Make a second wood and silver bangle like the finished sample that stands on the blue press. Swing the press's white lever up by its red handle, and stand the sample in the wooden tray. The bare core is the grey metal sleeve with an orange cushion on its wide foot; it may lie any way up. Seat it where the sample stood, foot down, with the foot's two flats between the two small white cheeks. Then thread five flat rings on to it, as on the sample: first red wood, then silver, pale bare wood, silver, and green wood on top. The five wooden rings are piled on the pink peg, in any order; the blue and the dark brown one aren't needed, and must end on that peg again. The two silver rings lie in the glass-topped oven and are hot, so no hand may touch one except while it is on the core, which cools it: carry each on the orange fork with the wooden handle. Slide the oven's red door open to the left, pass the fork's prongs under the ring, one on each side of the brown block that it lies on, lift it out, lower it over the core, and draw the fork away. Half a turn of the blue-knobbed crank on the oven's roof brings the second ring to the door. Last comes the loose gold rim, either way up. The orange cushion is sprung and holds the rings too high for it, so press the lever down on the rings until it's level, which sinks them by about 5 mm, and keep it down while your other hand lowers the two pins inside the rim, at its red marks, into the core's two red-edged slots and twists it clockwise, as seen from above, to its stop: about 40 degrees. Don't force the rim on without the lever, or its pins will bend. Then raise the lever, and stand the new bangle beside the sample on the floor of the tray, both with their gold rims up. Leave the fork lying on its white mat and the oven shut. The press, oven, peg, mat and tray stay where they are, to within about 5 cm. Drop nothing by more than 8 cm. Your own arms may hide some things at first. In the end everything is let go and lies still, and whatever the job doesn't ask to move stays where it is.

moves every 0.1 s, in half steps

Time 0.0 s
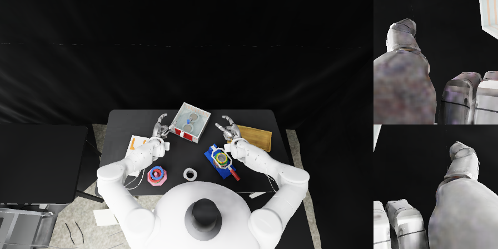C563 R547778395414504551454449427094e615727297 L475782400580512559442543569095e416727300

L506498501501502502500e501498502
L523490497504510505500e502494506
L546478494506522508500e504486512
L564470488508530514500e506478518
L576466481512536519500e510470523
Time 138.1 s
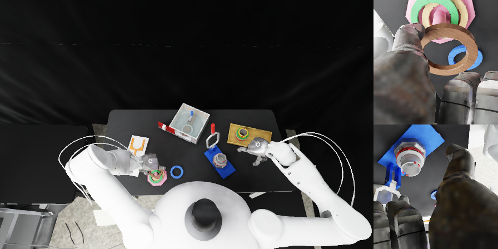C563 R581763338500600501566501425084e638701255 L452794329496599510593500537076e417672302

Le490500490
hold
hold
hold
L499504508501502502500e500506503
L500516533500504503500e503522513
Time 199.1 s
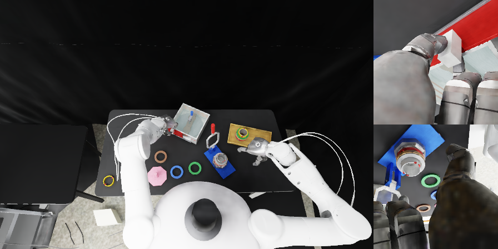C563 R581763338500600501566501425085e638701255 L476795390500600501546499589017e449688321

L523500487
L525500486
L526500488
L526500488
L525500486
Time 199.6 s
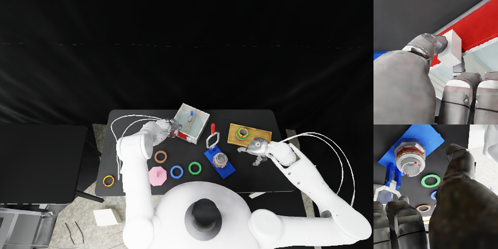C563 R581763338500600501566501425085e638701255 L482795386500600501546499589017e452686321

L525500486
L526500488e494496499
L526500488e492498499
L523500487
L514500492
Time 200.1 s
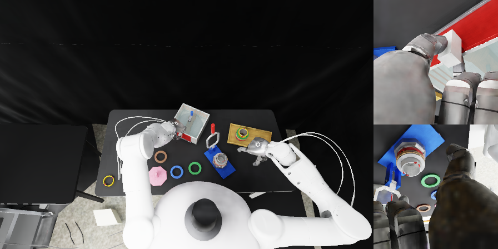C563 R581763338500600501566501425085e638701255 L489795383500600501546499589017e452685321

L503500498500500500516
L502500499500500500516
L502500499500500500506
hold
hold
hold
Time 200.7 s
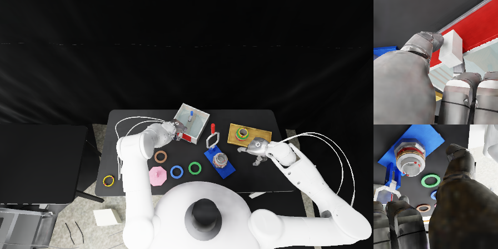C563 R581763338500600501566501425085e638701255 L489795383500600501546499589027e452685321

L500500500500500500518
L500500500500500500518
L500500500500500500508
hold
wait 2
L500488500
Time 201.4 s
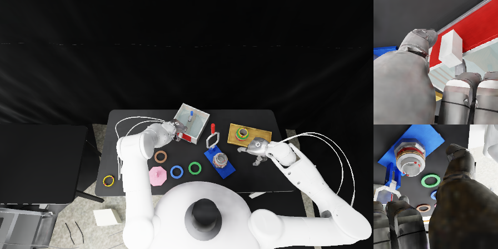C563 R581763338500600501566501425085e638701255 L489794383500600501546499589043e452684321

L500476500
L498472501
L500472500e481482492
L500482500e481490495
L498482501
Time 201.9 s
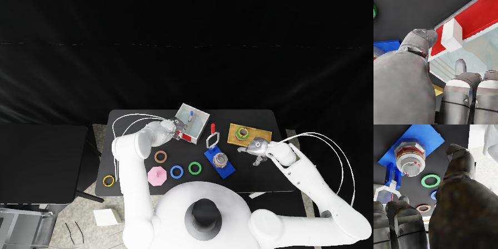C563 R581763338500600501566501425085e638701255 L489788383500600501546499589043e450680320

L500474500
L498472501
L500472500
L500482500
L500494500
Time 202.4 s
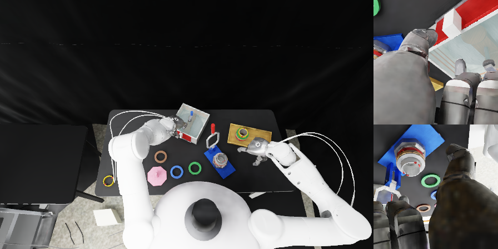C563 R581763338500600501566501425085e638701255 L489782383500600501546499589043e449676318

hold
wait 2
L501512489500502503500e503504500
L510544461500508510500e509512505
L525576425502518516500e516526511
L539592394504526515500e521534514
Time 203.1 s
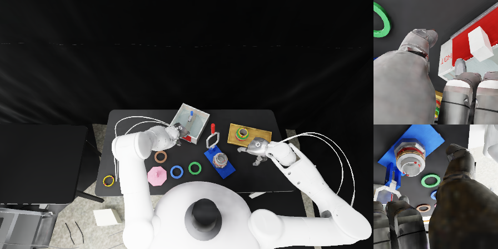C563 R581763338500600501566501425085e638701255 L493794371492600503555502584043e451679320

L548590376503530510500e524540514
L556576367504532505500e525542513
L557558372503528498500e523540510
L549538393502522493500e518532506
L531518433501514494500e511520504
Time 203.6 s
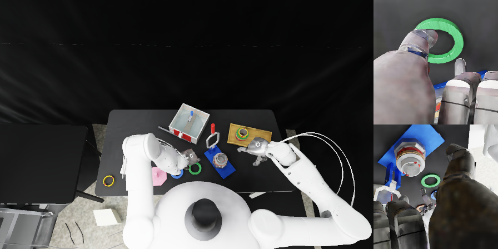C563 R581763338500600501566501425085e638701255 L506810340492599508574500568043e456688322

L513506475e504506502
hold
hold
hold
hold
L501502502500500500511
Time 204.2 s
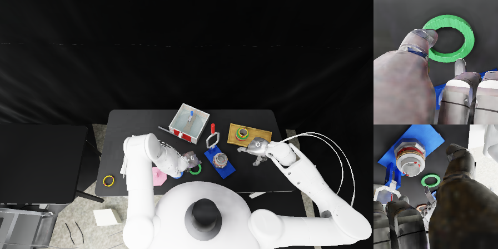C563 R581763338500600501566501425085e638701255 L507810338493599508574500567046e457689323

L504506502500500500511
L506508501500500500515
L504508502500500500512e476520501
L504508502500500500516e470524501
L500510503500498500512
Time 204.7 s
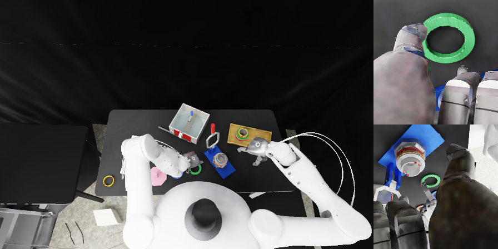C563 R581763338500600501566501425085e638701255 L508812338493599508575500567071e454693323

L502512503500500500515
L504512502500500500511
L503516500500500500506e484524499
L501518502e482528499
L497518500
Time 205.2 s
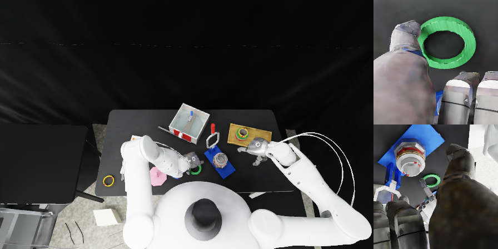C563 R581763338500600501566501425085e638701255 L509816339493599508574499567084e452698323

L500512500
L500508500
L500508500e486516498
L498506501500500500493e486514498
L496502501500500500493
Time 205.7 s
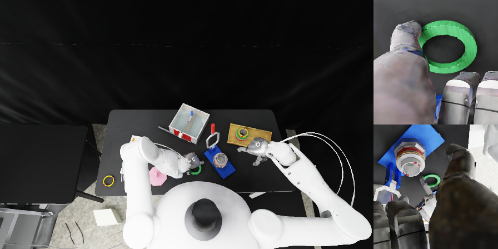C563 R581763338500600501566501425085e638701255 L509818339493599508575499567082e451701323

hold
hold
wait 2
L500500500500500500492
L500500500500500500492
hold
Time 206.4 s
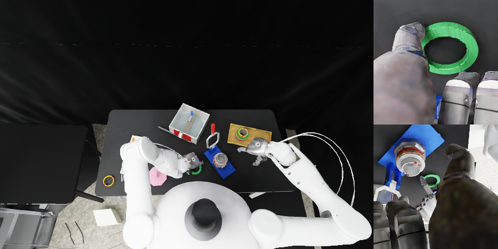C563 R581763338500600501566501425085e638701255 L509818339493599508575499567076e450700323

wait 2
L500488500
L500476500
L500474500
L500474500
L501482502
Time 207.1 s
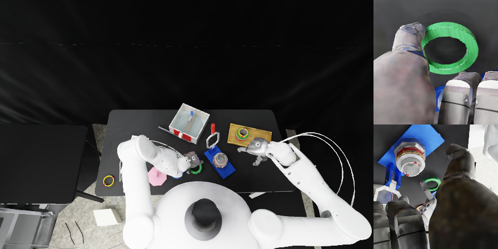C563 R581763338500600501566501425085e638701255 L509812339493599509575499566076e449696322

L501494502
Le490504497
Le490506497
hold
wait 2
L536466520507500502500e518480501
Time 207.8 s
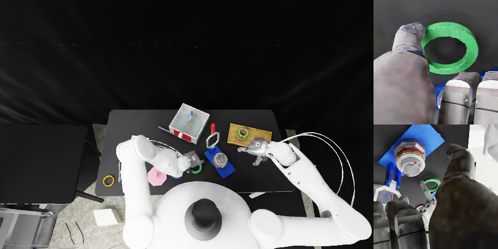C563 R581763338500600501566501425085e638701255 L510810340493599509575499567076e450694322

L614388546521506504500e564432501
L662338541529512505500e595400492
L625372514524510504500e577420485
L550448499510506503500e534468491
L507492499
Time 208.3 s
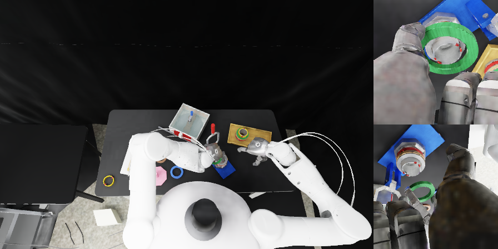C563 R581763338500600501566501425085e638701255 L536785345491596526579491561076e464680321

hold
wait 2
L511502501499500498500e498514504
L539508505492500496500e491546512
L559518510484498495500e485582517
L552524518478492494500e483598514
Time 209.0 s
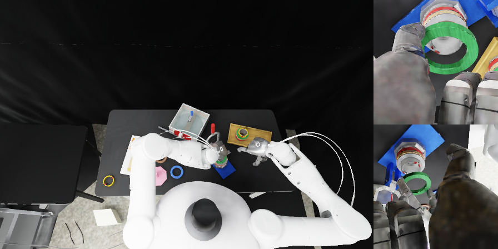C563 R581763338500600501566501425085e638701255 L545787348493598517578494563075e462690323

L532528518476488496500e482590506
L513522513483492498500e488560501
L502510503494496499500e494522499
hold
hold
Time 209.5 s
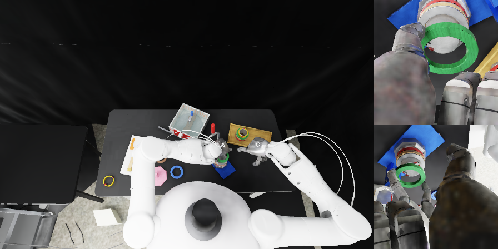C563 R581763338500600501566501425085e638701255 L548790350494599508574499567075e460702323

hold
hold
L499506498
L496512495
L496516495
L496516495
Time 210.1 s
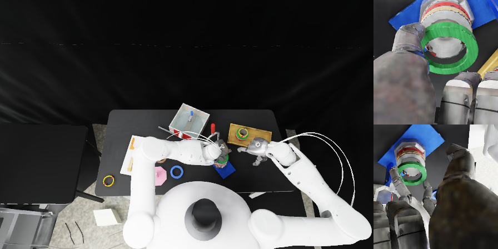C563 R581763338500600501566501425085e638701255 L547793349494600508574499567075e460703323

L499512498e492524499
L500510500e490526497
L497510500
L498508501
L500514500
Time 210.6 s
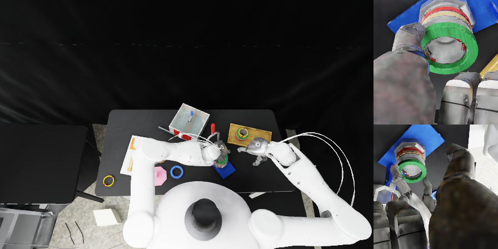C563 R581763338500600501566501425085e638701255 L547796349494600508574499567075e459708323

L500520500
L499520498e496528495
L497516500e494528495
L497510500498500501507
L497504500498500501507
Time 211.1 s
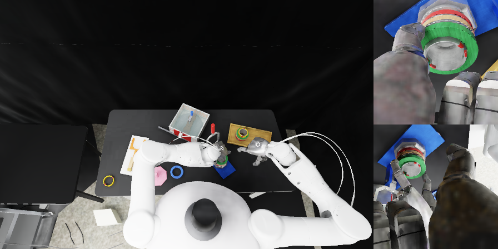C563 R581763338500600501566501425085e638701255 L548799349495600508574499567076e459712322

hold
hold
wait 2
L499502498498500501509
L499500498498500501509
hold
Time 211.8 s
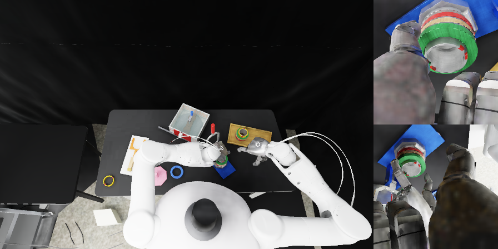C563 R581763338500600501566501425085e638701255 L547799349494600507574500567084e459712322

hold
hold
hold
L500488500
L500476500
L498472501
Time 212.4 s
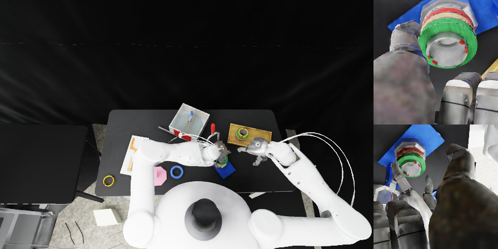C563 R581763338500600501566501425085e638701255 L547796348494600507574500567084e458710322

L498472501
L498472501e484498499
L498484501e486508498
L495496496
L492498493
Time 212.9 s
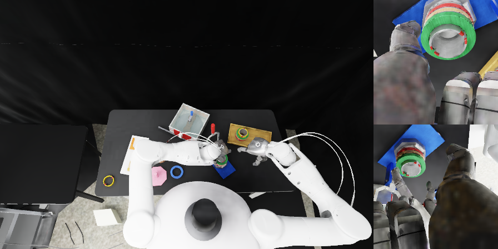C563 R581763338500600501566501425085e638701255 L547791348494600507574500567084e455710322

L492498493
L492498493
L494498495
L494498495
L494498495e488510497
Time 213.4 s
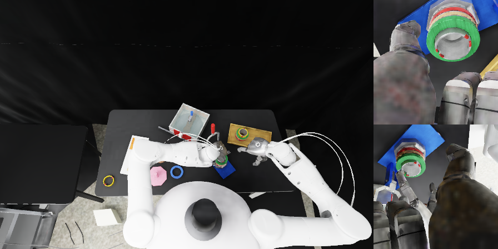C563 R581763338500600501566501425085e638701255 L545791346494600507574500567084e453709322

L493500498e488512497
L495500496
L495498496
L494498495
L495498496
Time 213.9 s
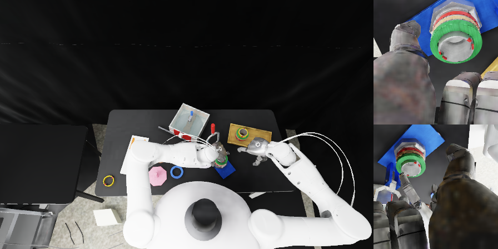C563 R581763338500600501566501425085e638701255 L544791345494600507574500567084e451710322

L495498496
L494498495
L495500496
L496500498
hold
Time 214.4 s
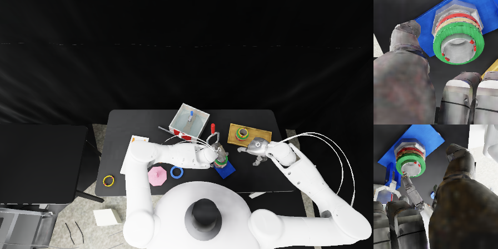C563 R581763338500600501566501425085e638701255 L543790344494600507574500567084e449710322

Le496510498
Le496510498
hold
hold
hold
hold
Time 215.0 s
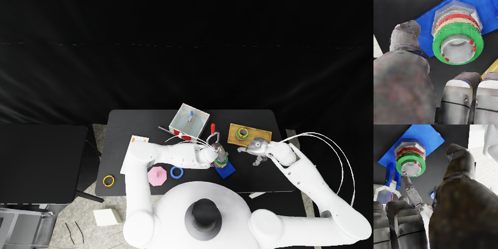C563 R581763338500600501566501425085e638701255 L543790344494600507574500567084e448711321

hold
hold
hold
L465504497e471492495
L403508487499494498500e418480483
L395506483498488497500e410478476
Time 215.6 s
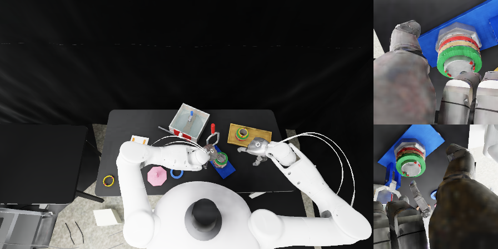C563 R581763338500600501566501425085e638701255 L530791341495600506573500569084e440709320

L449500494499492498500e456488486
L491498502
hold
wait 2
L476512506e485498494
L417538511500494500500e450494478
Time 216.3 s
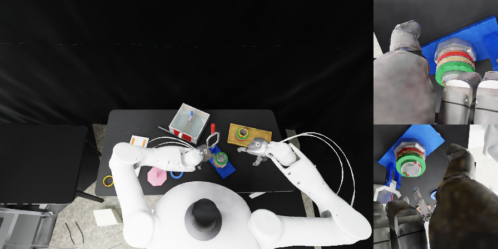C563 R581763338500600501566501425085e638701255 L522794341495600506571500571084e431707316

L351564504499488498500e413488456
L315572484498486497500e394484436
L320564458495486494500e398486425
L357548444494488492500e418490427
L414526455495492494500e451494450
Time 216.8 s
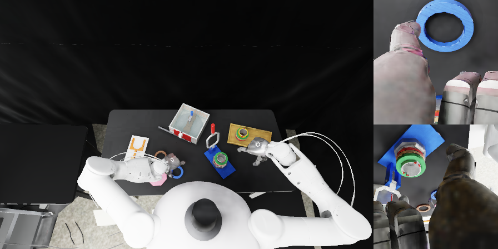C563 R581763338500600501566501425085e638701255 L480810333499600501563499578084e409704301

L468508482e482498481
L496500498
hold
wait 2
L505510504
L511520504
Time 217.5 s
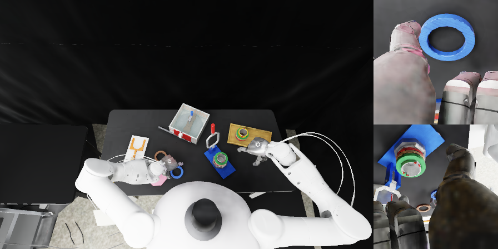C563 R581763338500600501566501425085e638701255 L479812332500600501562499579084e408705300

L510522503
L508518504
L506516501
L502516499
L500516500
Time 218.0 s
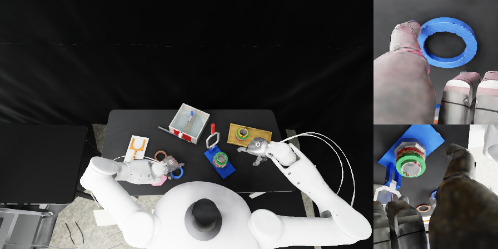C563 R581763338500600501566501425085e638701255 L480816333500600501562499579084e411708302

L500510500
L500508500
L501510502
L502506499500500500493
L502500499500500500493
